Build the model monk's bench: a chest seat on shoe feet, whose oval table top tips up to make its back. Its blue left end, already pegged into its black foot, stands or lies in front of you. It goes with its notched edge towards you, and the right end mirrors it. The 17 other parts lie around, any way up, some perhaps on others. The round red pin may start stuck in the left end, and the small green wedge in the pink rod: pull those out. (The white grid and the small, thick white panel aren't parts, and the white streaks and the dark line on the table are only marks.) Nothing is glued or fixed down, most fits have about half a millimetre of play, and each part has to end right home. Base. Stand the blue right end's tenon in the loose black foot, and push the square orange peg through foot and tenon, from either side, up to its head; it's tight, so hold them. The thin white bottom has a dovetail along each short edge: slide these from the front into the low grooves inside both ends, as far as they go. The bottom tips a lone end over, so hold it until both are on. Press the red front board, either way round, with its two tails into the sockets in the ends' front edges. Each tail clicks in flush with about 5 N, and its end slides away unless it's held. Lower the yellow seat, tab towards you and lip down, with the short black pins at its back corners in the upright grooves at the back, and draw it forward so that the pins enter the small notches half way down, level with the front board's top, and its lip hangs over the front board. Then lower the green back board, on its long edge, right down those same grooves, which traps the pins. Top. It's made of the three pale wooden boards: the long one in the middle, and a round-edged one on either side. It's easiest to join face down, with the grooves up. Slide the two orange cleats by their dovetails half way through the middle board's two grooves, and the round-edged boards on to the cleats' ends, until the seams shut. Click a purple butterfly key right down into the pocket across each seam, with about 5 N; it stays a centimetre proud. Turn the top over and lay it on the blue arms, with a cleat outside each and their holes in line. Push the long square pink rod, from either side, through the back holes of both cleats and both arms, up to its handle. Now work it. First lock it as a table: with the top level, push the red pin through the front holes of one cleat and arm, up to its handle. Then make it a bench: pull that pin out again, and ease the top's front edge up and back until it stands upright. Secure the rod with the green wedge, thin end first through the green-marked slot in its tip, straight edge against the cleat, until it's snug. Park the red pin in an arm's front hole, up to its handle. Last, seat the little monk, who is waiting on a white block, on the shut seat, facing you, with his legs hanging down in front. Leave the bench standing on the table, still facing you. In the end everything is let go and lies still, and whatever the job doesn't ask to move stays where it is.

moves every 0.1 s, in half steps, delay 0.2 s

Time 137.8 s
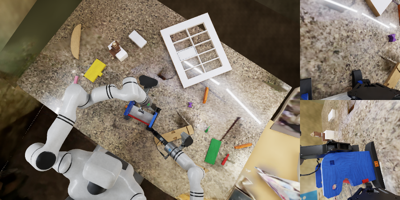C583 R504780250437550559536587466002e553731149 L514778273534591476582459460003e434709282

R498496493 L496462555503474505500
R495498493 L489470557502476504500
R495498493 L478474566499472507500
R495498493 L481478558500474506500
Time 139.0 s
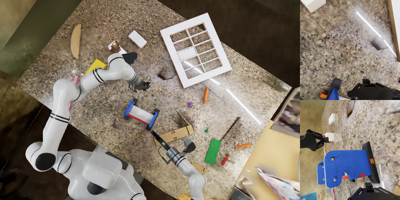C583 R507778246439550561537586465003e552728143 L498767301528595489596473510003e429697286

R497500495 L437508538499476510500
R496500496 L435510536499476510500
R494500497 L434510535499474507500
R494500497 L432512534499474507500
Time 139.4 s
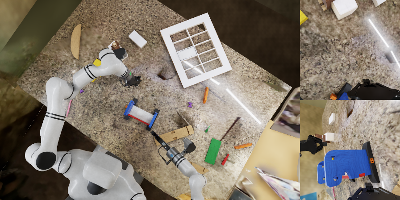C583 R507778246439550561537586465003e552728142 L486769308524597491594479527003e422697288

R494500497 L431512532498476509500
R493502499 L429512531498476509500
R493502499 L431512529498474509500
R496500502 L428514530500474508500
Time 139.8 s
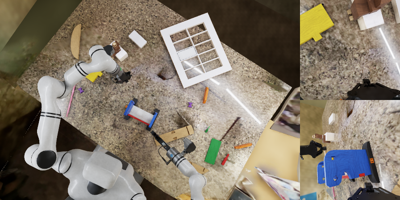C583 R507778246439550561537586465003e552728142 L473771313520598493589485543003e414698289

L428514530500474508500
R496500502 L428514530498474509500e469512499
R496502502 L428514527498474509500e470512497
R496500502 L429516522498474509500
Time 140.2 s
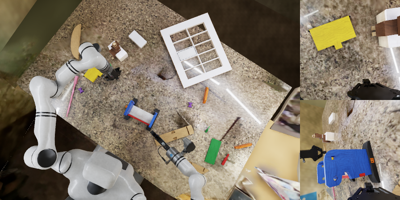C583 R506778246439550561537586465003e552728143 L459774318515599494580491559003e406699290

L435512522499476507500
L457506518502484504500
R497500500 L463506515502488504500
L467506513500488503500
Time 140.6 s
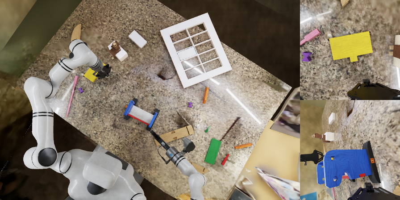C583 R506778247439550561536586465003e552728143 L447776321511599494570496571003e401701289

L465506515500486503500
R497502500 L472504513500488503500
L478502513500492503500
L482502511500494503500
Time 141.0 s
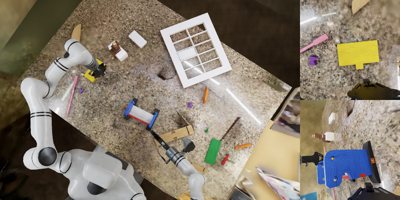C583 R506778247439550561536586465003e552728143 L441778323509599495564498577003e398701289

L481502510502494504500
L482502508501494501500
L482502508501494501500
L485502508501494501500
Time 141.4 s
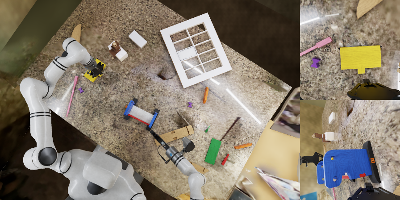C583 R506778247439550561536586465003e552729143 L437778324508600495561499579003e397701289

L491500508
L495500506
L497500506
L499500507
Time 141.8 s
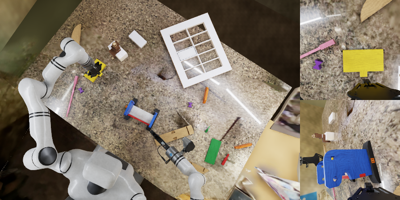C583 R506778247439550561536586465003e552729143 L435779324507600495559500581003e396701288

L499500507
L497498506
L500498506
L500498506
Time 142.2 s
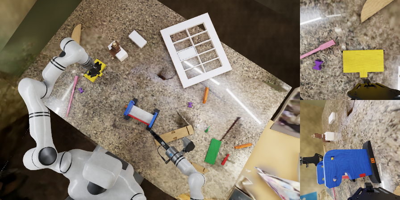C583 R506778247439550561536586465003e552729143 L435779325507600495558500581003e396701288

L499498504
L500498506
L500498506
L499500504
L500498506
L500498506
L500498506
L500498506
L500500506
L500500506
L500498503
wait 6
L501506501500500500532
L501512501500500500532
L501514499500500500521
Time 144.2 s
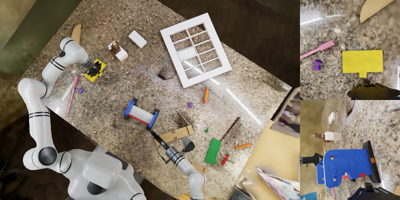C583 R506778247439550561536586465003e552729143 L435779325507600495558499581009e395701288

L500516497499500501505
L500518497
L501514499
L503514500
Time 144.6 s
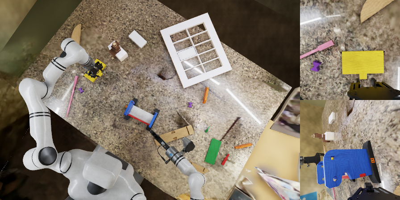C583 R506778247439550561536586465003e552729143 L435781325507600495558500581035e396702288

L501516499
L501516496
L500516497
L500516497
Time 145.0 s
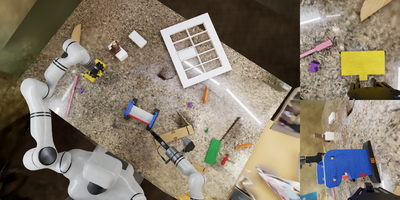C583 R506778247439550561536586465003e552729143 L435783325507600495558500581035e396703288

L501514499
L500516497
L503516497
L501514496
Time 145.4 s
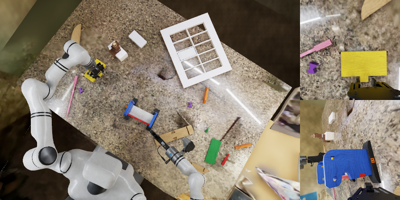C583 R506778247439550561536586465003e552729143 L435786325507600495558500581035e396704288

L503514497
L500516497
L500516497
L499510499
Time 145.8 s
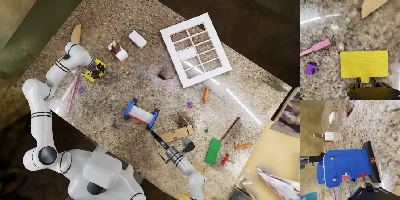C583 R506778247439550561536586465003e552729143 L436788325507600495558500581035e397706288

L500504497
hold
hold
hold
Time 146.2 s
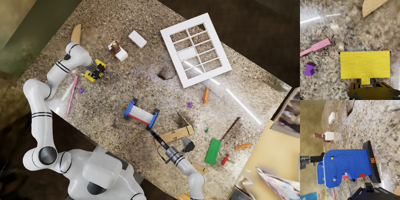C583 R506778247439550561536586465003e552729143 L436789325507600495558500581035e397706288

hold
L500502500499500499465
L500502500499500499465
L501500499500500500478
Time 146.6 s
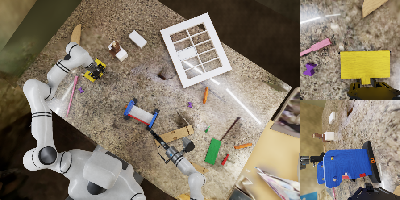C583 R506778247439550561536586465003e552729143 L436789325507600495558500581029e397706288

L501500499500500500479
L500500500500500500479
L500500500500500500479
hold
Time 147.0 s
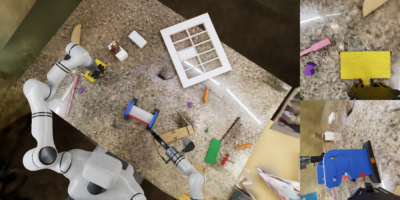C583 R506778247439550561536586465003e552729143 L436790325507600495558500581021e397706288

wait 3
L500476500
L500452500
L510430495501512496490
L519426485503524494490
L528426472501532493490
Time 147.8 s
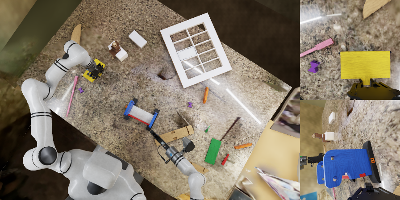C583 R506778247439550561536586465003e552729143 L436784324508600494559500581021e396704288

L536428463500536494490
L543434455500536494490
L548436449501538493490
L551440443500538492490
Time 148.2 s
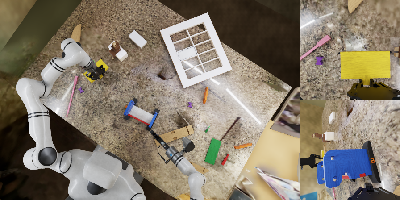C583 R506778247439550561536586465003e552729143 L442770317510599492576498565021e396698289

L553442440500538492490
L549452445501534493490
L545458449500530494490
L537466455500526494490
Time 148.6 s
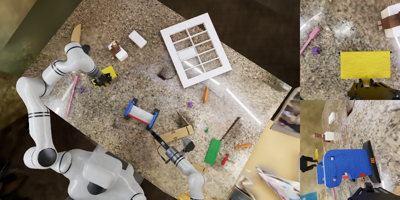C583 R506778247439550561536586465003e552729143 L451759305513598488590494543022e399694289

L541466454500526494490
L542468449500526494490
L545468449500526494490e525472499
L542472449500526494490e525470499
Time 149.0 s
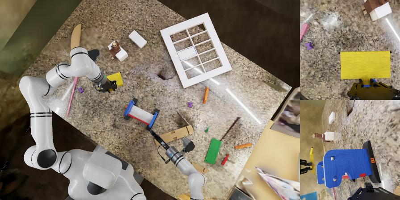C583 R506778247439550561536586465003e552729143 L459752296514598485596491526022e404691290

L545468452501526493490
L544470451501526493490
L544474445500526494490
L545476444500528494490
